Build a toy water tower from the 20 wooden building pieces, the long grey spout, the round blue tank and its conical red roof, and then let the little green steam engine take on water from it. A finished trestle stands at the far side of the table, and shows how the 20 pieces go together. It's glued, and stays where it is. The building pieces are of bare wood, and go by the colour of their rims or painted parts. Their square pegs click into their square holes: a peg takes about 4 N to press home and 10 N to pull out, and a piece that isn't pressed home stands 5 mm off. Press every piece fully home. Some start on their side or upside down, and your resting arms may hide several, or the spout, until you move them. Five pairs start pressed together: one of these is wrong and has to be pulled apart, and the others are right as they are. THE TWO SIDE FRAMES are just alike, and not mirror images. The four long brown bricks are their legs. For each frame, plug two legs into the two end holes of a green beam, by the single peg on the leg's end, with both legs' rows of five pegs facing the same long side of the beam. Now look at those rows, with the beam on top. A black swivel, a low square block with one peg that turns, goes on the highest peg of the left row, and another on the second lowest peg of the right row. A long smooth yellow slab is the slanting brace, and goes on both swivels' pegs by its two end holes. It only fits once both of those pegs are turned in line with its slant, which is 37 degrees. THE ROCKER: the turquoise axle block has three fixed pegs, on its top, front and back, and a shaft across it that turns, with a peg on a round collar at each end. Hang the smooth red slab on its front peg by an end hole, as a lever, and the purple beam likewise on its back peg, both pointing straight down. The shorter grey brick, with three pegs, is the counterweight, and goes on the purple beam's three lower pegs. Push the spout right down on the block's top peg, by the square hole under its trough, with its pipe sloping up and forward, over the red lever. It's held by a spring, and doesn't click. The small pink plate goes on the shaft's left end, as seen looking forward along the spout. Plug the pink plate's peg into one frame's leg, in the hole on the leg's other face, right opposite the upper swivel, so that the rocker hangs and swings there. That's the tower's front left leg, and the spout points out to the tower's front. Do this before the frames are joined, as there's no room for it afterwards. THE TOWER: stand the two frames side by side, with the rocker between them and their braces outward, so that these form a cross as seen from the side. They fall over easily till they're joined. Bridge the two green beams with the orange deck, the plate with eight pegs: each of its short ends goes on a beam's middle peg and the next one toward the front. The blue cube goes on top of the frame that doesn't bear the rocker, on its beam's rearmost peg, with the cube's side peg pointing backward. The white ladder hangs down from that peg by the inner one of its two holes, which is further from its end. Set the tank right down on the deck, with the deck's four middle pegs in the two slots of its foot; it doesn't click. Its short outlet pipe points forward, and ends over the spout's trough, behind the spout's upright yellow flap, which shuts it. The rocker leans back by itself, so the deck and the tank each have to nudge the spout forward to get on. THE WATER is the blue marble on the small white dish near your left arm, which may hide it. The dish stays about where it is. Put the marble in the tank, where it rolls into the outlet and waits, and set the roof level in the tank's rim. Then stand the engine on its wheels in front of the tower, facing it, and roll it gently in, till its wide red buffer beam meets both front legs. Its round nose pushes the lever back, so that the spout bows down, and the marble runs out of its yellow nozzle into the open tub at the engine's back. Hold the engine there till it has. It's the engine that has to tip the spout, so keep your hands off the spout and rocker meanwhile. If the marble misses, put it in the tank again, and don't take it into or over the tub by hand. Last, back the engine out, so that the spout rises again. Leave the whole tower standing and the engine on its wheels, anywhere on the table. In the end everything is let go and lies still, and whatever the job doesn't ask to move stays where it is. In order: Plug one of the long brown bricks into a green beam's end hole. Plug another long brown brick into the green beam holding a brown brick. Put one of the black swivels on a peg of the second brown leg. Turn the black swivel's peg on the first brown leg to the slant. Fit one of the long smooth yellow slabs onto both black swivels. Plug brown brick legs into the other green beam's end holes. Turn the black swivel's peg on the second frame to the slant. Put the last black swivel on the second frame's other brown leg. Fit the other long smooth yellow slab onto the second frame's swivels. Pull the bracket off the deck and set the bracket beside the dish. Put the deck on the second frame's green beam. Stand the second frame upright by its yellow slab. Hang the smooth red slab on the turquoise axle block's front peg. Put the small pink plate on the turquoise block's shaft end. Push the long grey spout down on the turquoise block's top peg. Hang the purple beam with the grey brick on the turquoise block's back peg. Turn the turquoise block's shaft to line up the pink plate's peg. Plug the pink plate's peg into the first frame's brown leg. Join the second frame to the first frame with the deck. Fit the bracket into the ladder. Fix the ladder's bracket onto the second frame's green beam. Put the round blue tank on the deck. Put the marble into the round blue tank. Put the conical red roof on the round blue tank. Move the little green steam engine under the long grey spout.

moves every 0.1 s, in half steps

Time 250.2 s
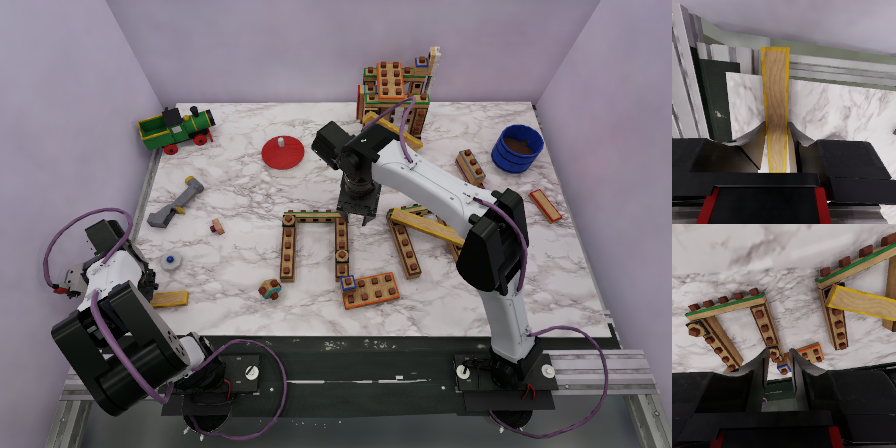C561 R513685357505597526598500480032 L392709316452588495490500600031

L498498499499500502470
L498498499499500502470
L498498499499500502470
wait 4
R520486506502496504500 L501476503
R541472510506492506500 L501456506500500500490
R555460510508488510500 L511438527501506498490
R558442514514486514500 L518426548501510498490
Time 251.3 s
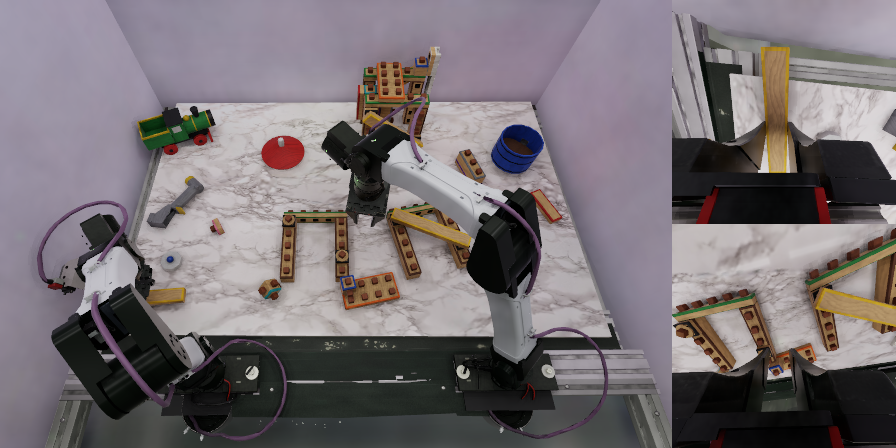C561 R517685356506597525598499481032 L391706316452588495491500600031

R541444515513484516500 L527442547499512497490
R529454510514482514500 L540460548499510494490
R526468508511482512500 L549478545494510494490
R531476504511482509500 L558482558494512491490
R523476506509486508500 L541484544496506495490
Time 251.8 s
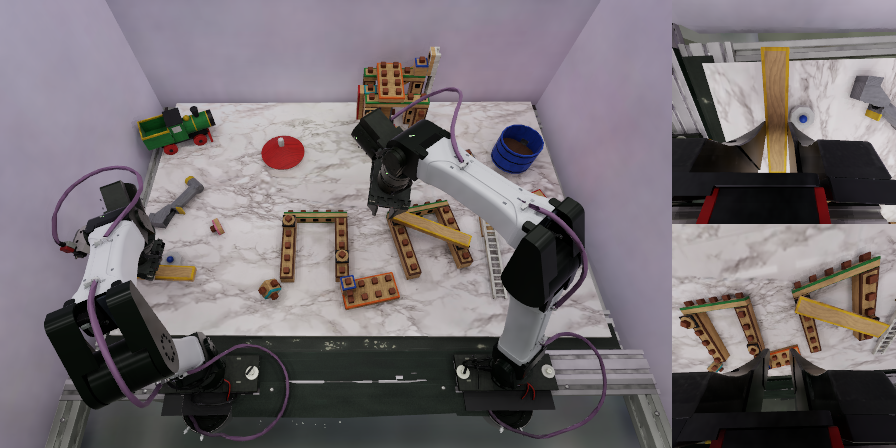C561 R527677358498595532599506488032 L399697331453588503505499600031

R522472507512486511500 L541482544498504496490
R523470506514484512500 L548482544498506496490
R533472501514484512500 L562480555498510496490
R524474504512486511500 L548484544499508497490
R523472506515486510500 L551486536497506498490
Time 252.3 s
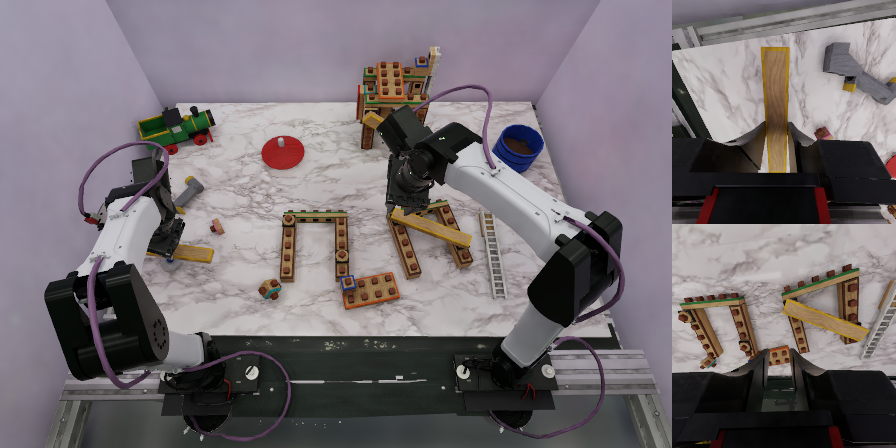C561 R534673357493593537599510493032 L408694341455589508514498599031

R521476504515484510500 L554486534497506498490
R532480499516484508500 L568482545497508498490
R524480504513486509500 L556486535498506499490
R523478506516486508500 L556486528498504499490
R520480506519484508500 L559488523496506499490
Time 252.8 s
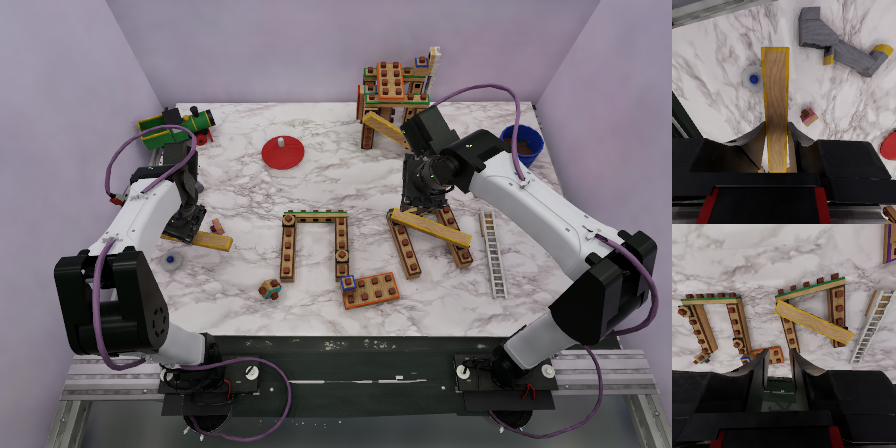C561 R541671356489590542599512499032 L419692349456589511522498598031

R529486500517482507500 L572486529496508499490
R519484503516486506500 L558488524496506499490
R518480505517486507500 L560490518496504499490
R518484505520484506500 L563488513494506501490
R527490499520484506500 L579488519496508502490
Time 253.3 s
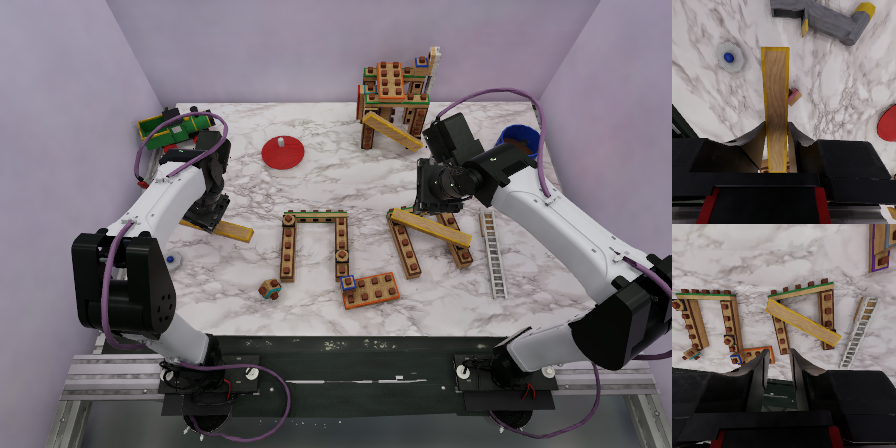C561 R548670354486587547599512506032 L432690356458590515531499595031

R519486503517486507500 L564490512497508501490
R514482507518486505500 L562490505497504501490
R514486507519484503500 L564490502496504502490
R522494503519484503500 L580488505496508502490
R516494501517486504500 L567494504496508502490
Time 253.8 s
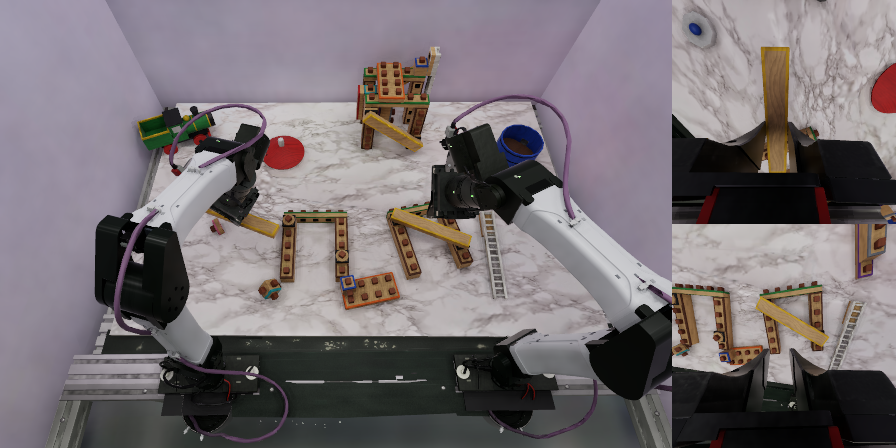C561 R554669352484583553599512511032 L447688360460589520540498592031

R514488504519486503500 L563494496496506502490
R513488506521486504500 L562494490495504504490
R519494503522486503500 L578492492495508504490
R513492506518488502500 L566494491496506502490
R510490507521486502500 L562494486498506503490
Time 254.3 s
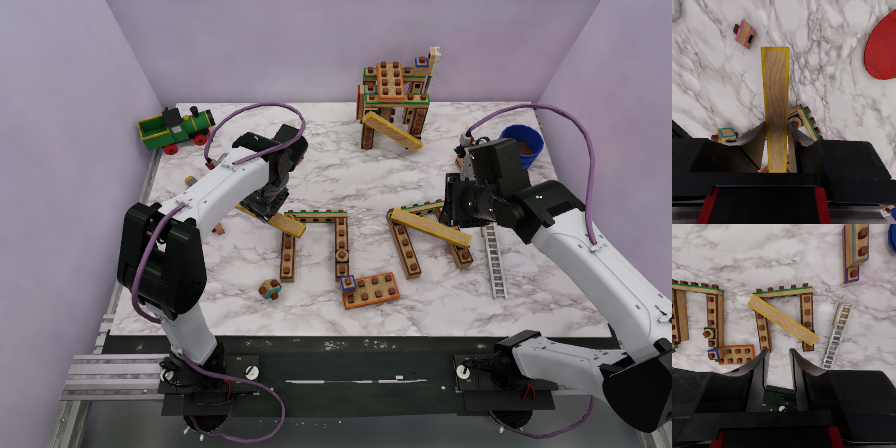C561 R559669350483579558598510515032 L461688361462589523547498588031

R509492508522486500500 L561494480497504505490
R518500505522486500500 L578492480497508505490
R512494508519488501500 L563496482497506505490
R511492509521488502500 L560498475497506505490
R506494509522486500500 L549500473496504507490
